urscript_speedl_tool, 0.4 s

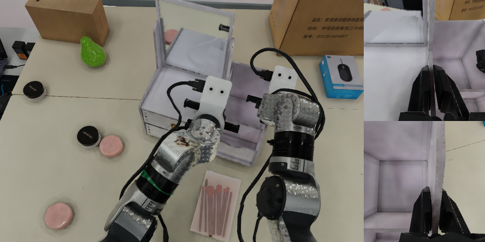R 202 577 366, 20 84 51, 93 -1 -36, 5. L 82 530 367, 31 43 85, 94 1 -35, 5. Camera 668, 0 86 51, 100 0 0

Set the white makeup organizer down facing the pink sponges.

speedl(in_tool([0.002, 0.001, -0.002, 0.00, 0.01, 0.00]), a=5) # right
rq_move(255) # right
speedl(in_tool([0.001, 0.001, -0.002, 0.00, 0.00, 0.00]), a=5) # left
rq_move(255) # left
